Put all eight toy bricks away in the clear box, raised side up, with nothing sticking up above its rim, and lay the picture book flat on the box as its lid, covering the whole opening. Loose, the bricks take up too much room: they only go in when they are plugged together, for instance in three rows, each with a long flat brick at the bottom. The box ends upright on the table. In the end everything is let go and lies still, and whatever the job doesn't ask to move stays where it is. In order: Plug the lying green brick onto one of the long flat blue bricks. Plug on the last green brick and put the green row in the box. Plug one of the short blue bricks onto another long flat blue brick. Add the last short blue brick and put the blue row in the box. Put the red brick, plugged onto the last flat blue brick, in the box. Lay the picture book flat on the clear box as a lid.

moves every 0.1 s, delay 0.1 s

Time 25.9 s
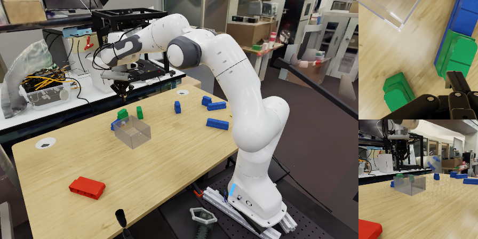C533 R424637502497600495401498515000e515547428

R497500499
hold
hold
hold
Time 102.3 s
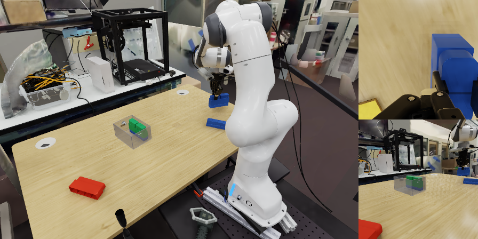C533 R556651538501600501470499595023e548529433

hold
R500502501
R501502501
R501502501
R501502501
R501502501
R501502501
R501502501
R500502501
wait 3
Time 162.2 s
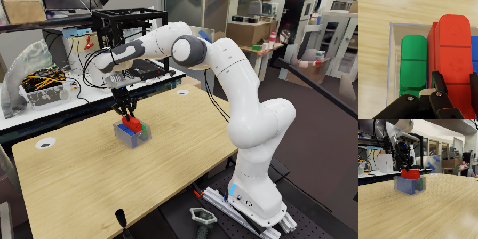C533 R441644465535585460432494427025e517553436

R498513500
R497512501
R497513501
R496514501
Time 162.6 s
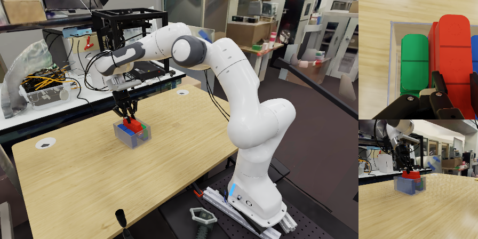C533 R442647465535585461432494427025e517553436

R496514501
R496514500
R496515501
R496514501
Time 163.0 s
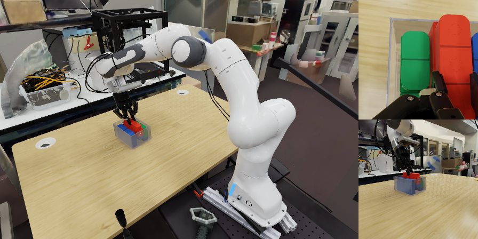C533 R442650464535585460432494427025e516554436

R496514501
R496515501
R496514501
R496513500
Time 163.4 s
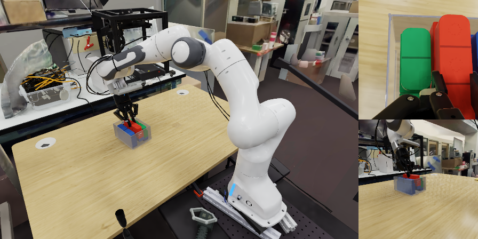C533 R442652464535585460432494427025e516555437

R497513500
R497512500
R497511500
R497509501
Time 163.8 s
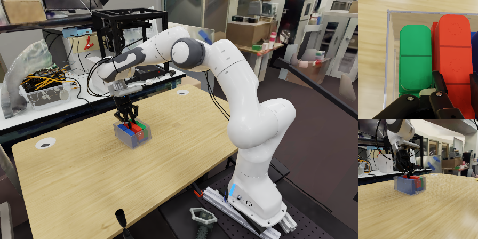C533 R442654464535585460432494427025e516555437

R497507501
R497506501
R497506501
R497506501
R497506501
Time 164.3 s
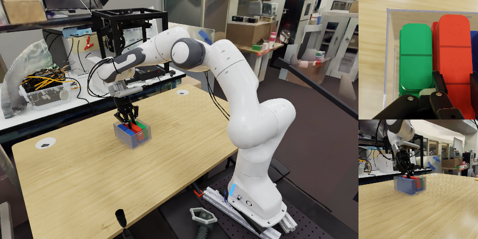C533 R442655464535585460432494427025e516555437

R497505501
R497503502
R497502503
R498502503
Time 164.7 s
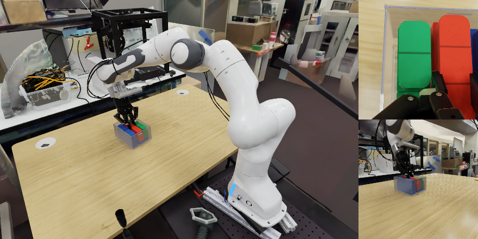C533 R442656464535585460432494427025e516556437

R499501502
hold
hold
hold
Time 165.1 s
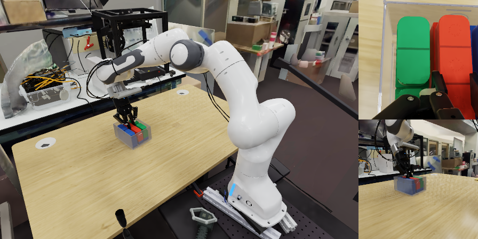C533 R441656464535585461432494427025e515557437

hold
hold
hold
hold
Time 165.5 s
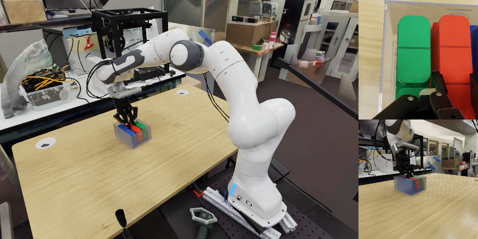C533 R441656464535585460433493426025e515557437

R501500501500500499514
R501500501500500499509
R501500501500500499509
hold
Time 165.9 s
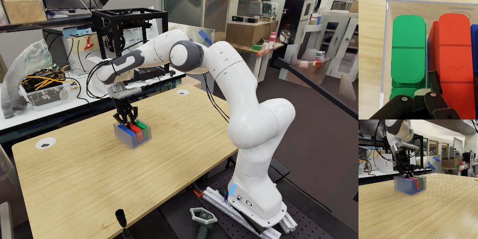C533 R441657465536585461433494426033e515558437

R500497498
R499496498
R499496498
R500496498
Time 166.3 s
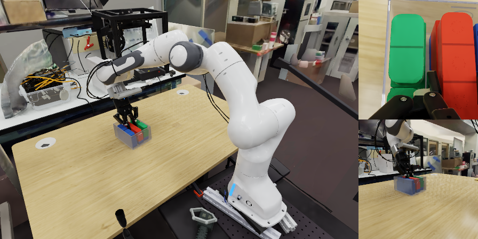C533 R441657465536585461433494426033e515558437

R500497498
R501498499
R501499499
R501494499
R501489499
R504474499
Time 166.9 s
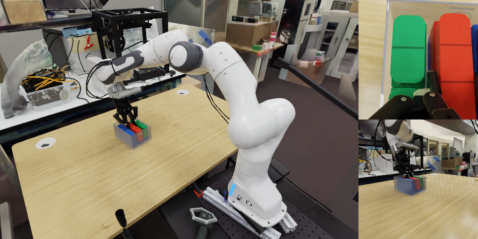C533 R441656465536584461433494426033e515558437

R506461498
R518447498
R530439498
R541447497
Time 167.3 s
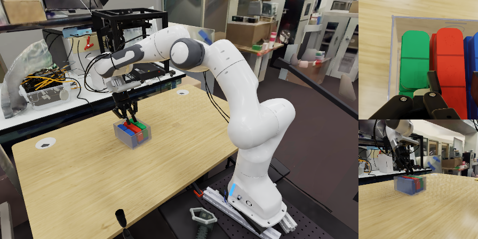C533 R442647465537584461433495426033e516554436

R549458496
R544476493
R536489491
R523498490
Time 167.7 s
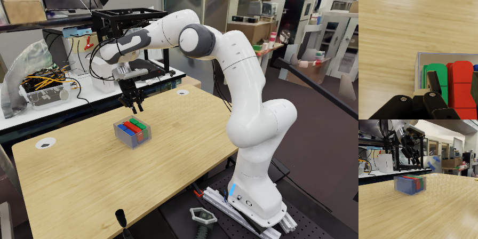C533 R452633467536584461432495427033e523543433

R513503490
R506504492
R503504494500500503500
R502503495500500503500
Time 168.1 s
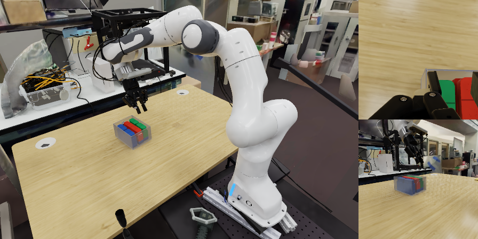C533 R456633465538583460432496426033e526540432

R502502496500500503500
R503502496
R503501497
R503502497
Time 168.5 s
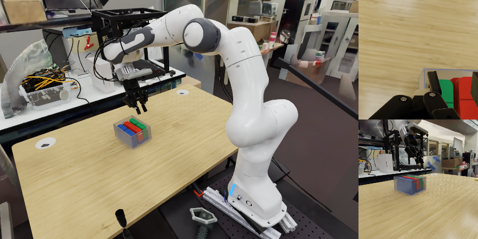C533 R456633465536584460432494427033e527538432

R501501498
hold
hold
hold
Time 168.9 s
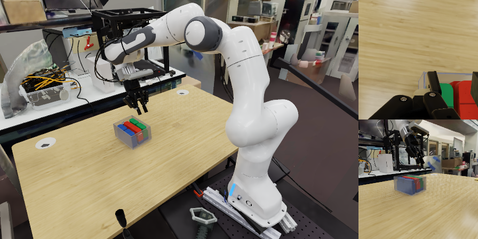C533 R457633464536584460433494426033e528537431

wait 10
R500500501501500500500e501498498
R504496501503499501500e504490491
R510491502507499502500e509479481
R519483504511499503500e516465467
R530474503515499504500e525452451
R541466502518500506500e535443437
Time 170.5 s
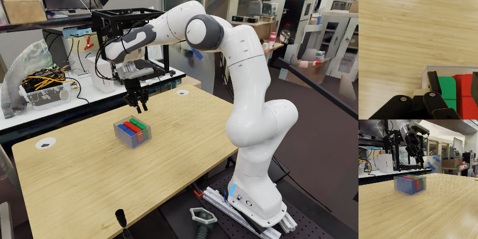C533 R457632466534587465433496426033e529534428

R552461500519501508500e546439425
R561459498520502510500e556440416
R567460494519503512500e565447412
R568464489518504514500e572456412
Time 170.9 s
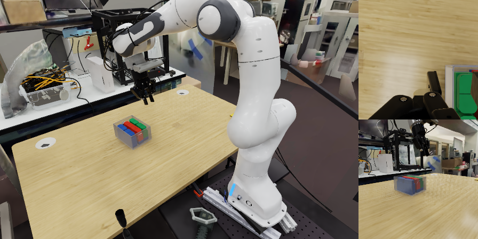C533 R467621470526595480432503427033e539521412

R566471484515504516500e575467415
R560478481513504517500e574477422
R552486479511503516500e568487431
R541492479508502514500e558494444
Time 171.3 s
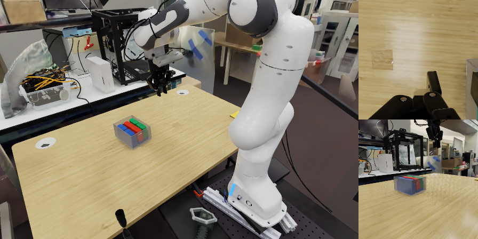C533 R483610470511599494427504431033e556511393

R529498480506501510500e544498459
R518502484503500507500e529500473
R510504488502499504500
R505505492
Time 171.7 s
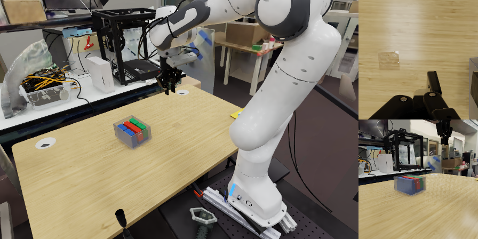C533 R491608467502600499426501433033e567509382

R503505495
R502504496
R502504496
R503503496
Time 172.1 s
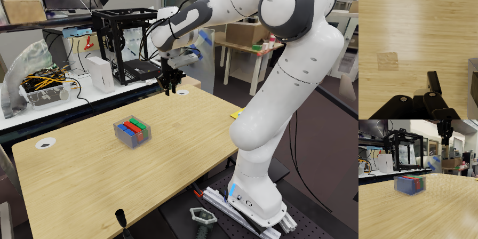C533 R491608466501600500426500433033e568509380

R502501497
R502500498
hold
hold
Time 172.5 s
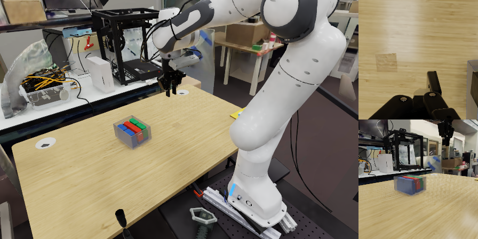C533 R492609465500600500426500432033e569510379

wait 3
R506498505
R513496509
R532496519500500500507
R549497528500500499507
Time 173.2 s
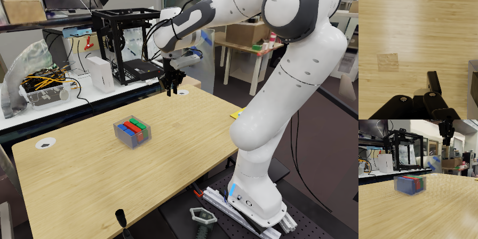C533 R493608466499600500427499432035e570510379

R566504536500500499513
R577511540500500498508
R580517541501501498512
R580521542501502497506
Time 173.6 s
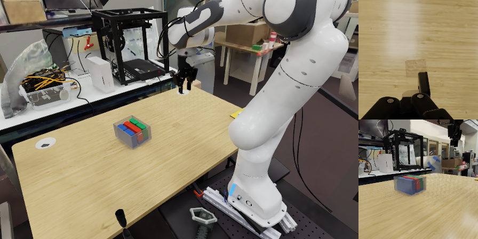C533 R511610477498600499426497433050e572510379

R578524542501505497510
R576527543501507497506
R576530545501512497512
R576531546500515496507
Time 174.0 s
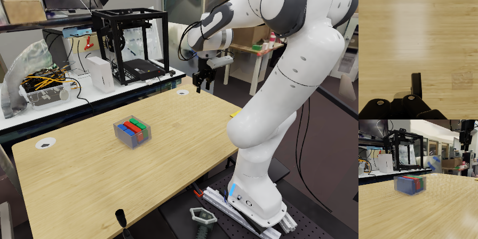C533 R533616488497600500422497438061e573510382

R576532547500519496511
R576532549499521496505
R576532551499525496506
R575532552498528497500
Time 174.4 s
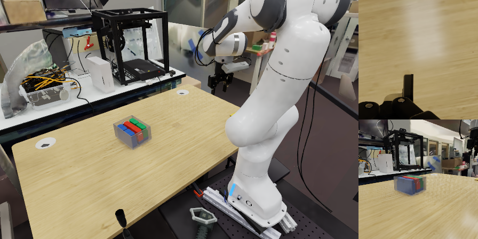C533 R556625499497600501411498454072e571510390

R574534553498531497500
R574535554497533497500
R574537554497536496500
R574538555497538496500
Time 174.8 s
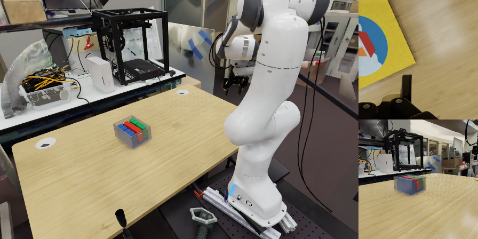C533 R577633511496600501402497482075e567513405

R574539555497539496500
R574541555497540497500
R575542555497542497500
R575544554497543497500
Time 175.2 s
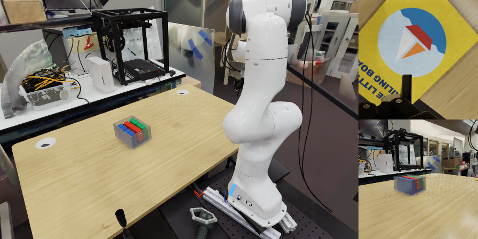C533 R599642524497600502402497520075e565520423

R572545552496543498500
R569546550496543499500
R558543544495538500500
R549540538495533500500
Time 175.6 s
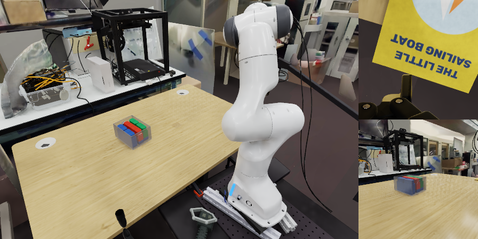C533 R620652536500600503419498558075e567533441

R533533529495524501500
R520526522496517501500
R509517515496510501500
R502511509497506502500
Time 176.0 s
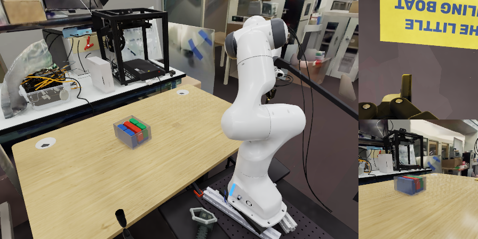C533 R631660543501600502434499575075e571544450

R499507505497504502500
R498506503497504502500
R498506501496503502500
R498507501496503502500
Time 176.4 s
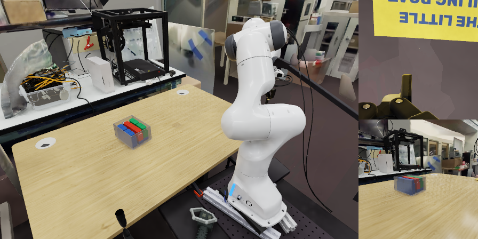C533 R632660545501600502436499577075e571547452

R499507501497502501500
R501506501
R500504501
hold
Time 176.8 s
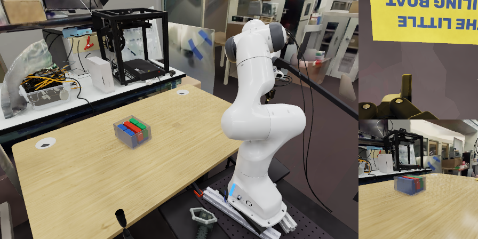C533 R632662545500600500438500578075e572548453

hold
R499498500
R499498499
R500499498
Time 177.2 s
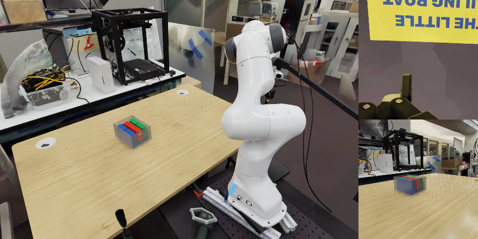C533 R632663546500600499438500578075e572549453

R500499498
R500499498
R499498498
R499498499
R499498499
R499498499
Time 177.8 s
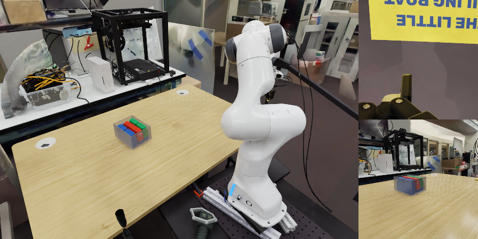C533 R632663546500600499437501578075e572549453

R499498499
R499498499
R499499499
R499500498
R499501498
R499501498
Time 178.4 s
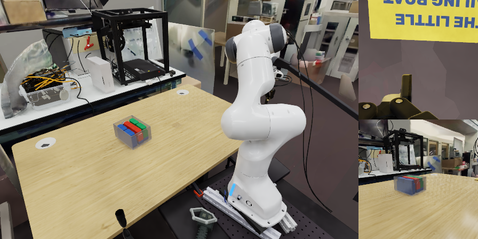C533 R632662546500600499437501578075e572549453

R499501498
hold
hold
hold
hold
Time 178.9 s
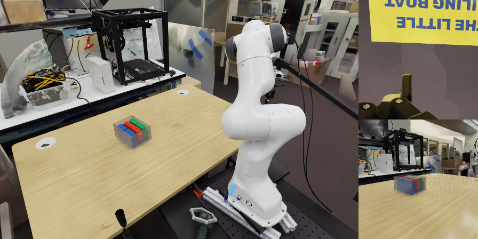C533 R631662545500600499438501578075e572549453

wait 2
R501503501
R500507501
R500515502
R501522503
R503528504
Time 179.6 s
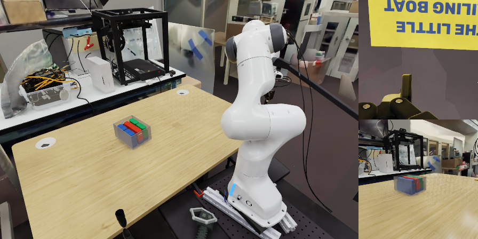C533 R630664544499600499437501578075e572549453

R505532505
R506531506
R506528506
R505521507
